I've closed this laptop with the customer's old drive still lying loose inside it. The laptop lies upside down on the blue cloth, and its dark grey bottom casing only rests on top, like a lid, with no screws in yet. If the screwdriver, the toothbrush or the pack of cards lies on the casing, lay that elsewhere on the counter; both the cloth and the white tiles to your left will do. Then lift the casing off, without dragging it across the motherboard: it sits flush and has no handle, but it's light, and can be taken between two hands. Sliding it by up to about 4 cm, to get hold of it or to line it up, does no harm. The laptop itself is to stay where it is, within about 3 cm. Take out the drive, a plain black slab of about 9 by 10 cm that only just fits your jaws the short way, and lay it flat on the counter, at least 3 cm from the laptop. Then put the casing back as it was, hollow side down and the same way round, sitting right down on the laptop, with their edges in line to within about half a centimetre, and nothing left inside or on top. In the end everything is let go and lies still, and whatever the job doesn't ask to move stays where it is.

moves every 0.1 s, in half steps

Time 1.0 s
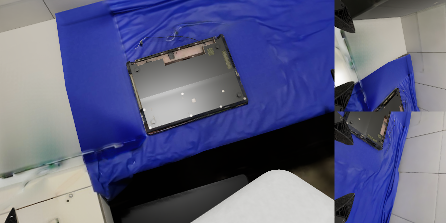C577 R610697329453558567581498558093e600691221 L401697244508556582600500491093e464679147

R488510505499492496460 L511506513498504501460
R475520510498484493460 L522512526495510505460
R445542522493466486460e563482505 L550524556490522508460
R427558530491450479465e588470519 L570534577487532511467e435478488
R417570529486442472480 L587538591484538515482e411476501
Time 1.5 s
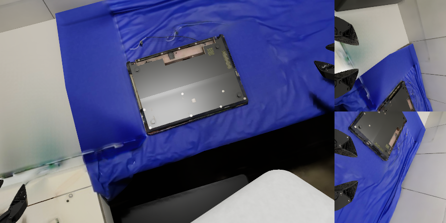C577 R599705334445566551562492578045e611687225 L410702256515563576597505476044e455678148

R414574532486440472489 L591544590480540516490
R409568535488438472500 L596544596480542514500
R413566536488440474500e547448604 L594542597480544514500
R413566536488440472500e529442616 L590542596480544516500
R419568536489440470500 L587542597481544518500
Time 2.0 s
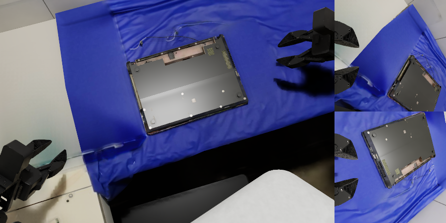C577 R578723342446583513511492599038e620676248 L432714279529578555581510443038e429673165

R415566535488442472500 L588542596481542518500
R421560538490444475500 L586542593481542518500
R439540532492460482500 L584540595481542518500
R457524523495476488500 L582542594481542518500
R481510512497488495500e485472535 L582542596482540516500
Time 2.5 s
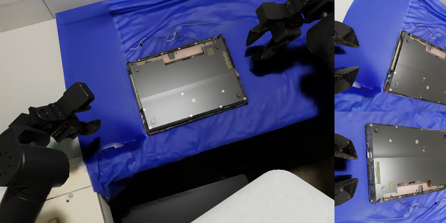C577 R562734349460591490474499597038e608667272 L452725302532590530555508417038e418669203

R493502502e504482515 L587542597482540516500
R508500502 L582538594482538516500
L579536591484536515500
L556526567489524512500
L537518544492514508500
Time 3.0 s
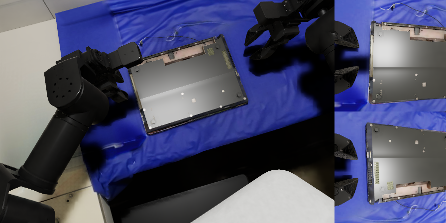C577 R563734349461591489473500596038e608665273 L470733322527596509529501404038e432665235

L516508520497506503500
Re510492502 L504502507
Re510492502 L500500502
hold
hold
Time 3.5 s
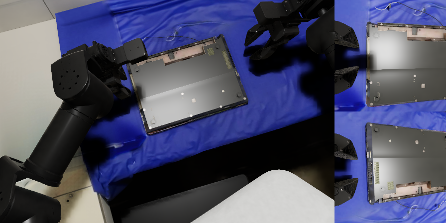C577 R563734349461591489473500596038e609664274 L471734323527596508527500404038e435664238

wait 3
R494520499 L500518500
R490538498 L502538500
R483566494 L507564498
R479580495 L511578497
R482562491 L513562497
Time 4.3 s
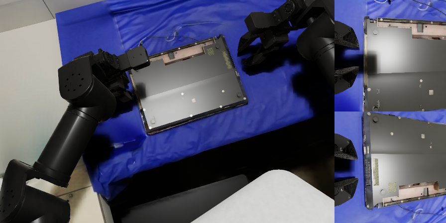C577 R560745349460591490473499596038e604665275 L472745324526596509527501404038e438667237

R486538490 L515538497
R484516496 L518516502
R481510493 L520510501
R479504495 L524504502
R477502494500498502500 L526500502499502498500
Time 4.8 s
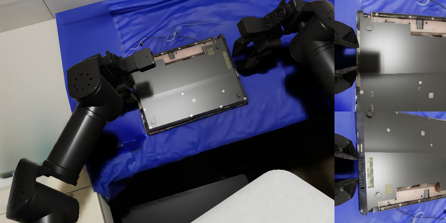C577 R556750348461591489474500596038e601666275 L475750325526596508528500404038e442668239

R475500494499496504500 L528496503
R469498492501496506500 L534490504501504494500
R471496493501496504500 L534490504501504494500
R471496493501496504500 L533490502501504494500
R471496493499496506500 L533490502501506494500
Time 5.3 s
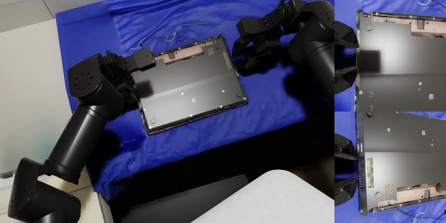C577 R556750348461592490474500596038e601666275 L475750325526596508529500404038e443668239

R471496493499496506500 L533490502501506494500
R471496493499496506500 L533490502501506494500
R471496493501496506500 L533490502501504494500
R471496493501496506500 L533490502501504494500
R471496493501496506500 L533490502501506496500
